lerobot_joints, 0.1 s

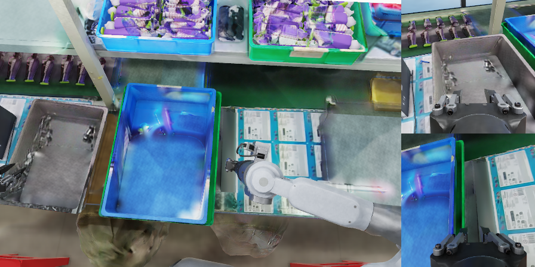R joints -146 -51 111 116 154 -6 58, 476 -1 170, 42 27 -86, 8 -96 -26, 23. L joints 124 -33 -102 -80 -41 27 57, 329 697 184, 74 -14 -66, -16 -99 2, 43. Camera 96 37 1227, 40 7 -91, 17 -99 0
{"right_j1.pos": -145.8, "right_j2.pos": -51.2, "right_j3.pos": 110.8, "right_j4.pos": 116.2, "right_j5.pos": 154.5, "right_j6.pos": -6.4, "right_j7.pos": 58.3, "right_grip.pos": 25, "left_j1.pos": 124.1, "left_j2.pos": -32.9, "left_j3.pos": -101.6, "left_j4.pos": -80.0, "left_j5.pos": -41.4, "left_j6.pos": 27.3, "left_j7.pos": 57.4, "left_grip.pos": 47}

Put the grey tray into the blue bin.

{"right_j1.pos": -144.5, "right_j2.pos": -45.7, "right_j3.pos": 111.9, "right_j4.pos": 119.0, "right_j5.pos": 155.4, "right_j6.pos": -9.3, "right_j7.pos": 58.4, "right_grip.pos": 25, "left_j1.pos": 124.8, "left_j2.pos": -28.7, "left_j3.pos": -98.3, "left_j4.pos": -74.5, "left_j5.pos": -45.4, "left_j6.pos": 28.0, "left_j7.pos": 51.9, "left_grip.pos": 45}
